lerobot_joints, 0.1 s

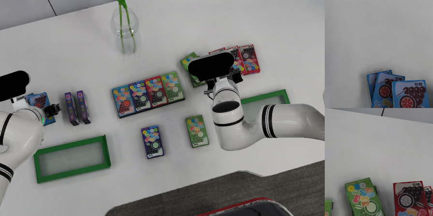R joints 54 107 -159 -63 -159 -66 267, 444 -195 74, 54 -26 -80, -7 -96 26, 46. L joints -42 -95 122 56 136 54 -215, 465 278 83, 37 3 -93, 9 -100 0, 45. Camera 130 57 1077, 26 -7 -96, -27 -96 0
{"right_j1.pos": 53.9, "right_j2.pos": 107.0, "right_j3.pos": -158.9, "right_j4.pos": -63.1, "right_j5.pos": -159.4, "right_j6.pos": -66.0, "right_j7.pos": 267.0, "right_grip.pos": 75, "left_j1.pos": -42.1, "left_j2.pos": -95.0, "left_j3.pos": 122.3, "left_j4.pos": 55.9, "left_j5.pos": 136.1, "left_j6.pos": 53.6, "left_j7.pos": -214.8, "left_grip.pos": 74}

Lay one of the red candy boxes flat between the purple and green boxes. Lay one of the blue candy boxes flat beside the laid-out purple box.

{"right_j1.pos": 51.7, "right_j2.pos": 108.0, "right_j3.pos": -158.2, "right_j4.pos": -69.0, "right_j5.pos": -161.8, "right_j6.pos": -69.4, "right_j7.pos": 270.0, "right_grip.pos": 65, "left_j1.pos": -39.6, "left_j2.pos": -96.2, "left_j3.pos": 124.5, "left_j4.pos": 64.9, "left_j5.pos": 142.0, "left_j6.pos": 57.2, "left_j7.pos": -222.6, "left_grip.pos": 63}
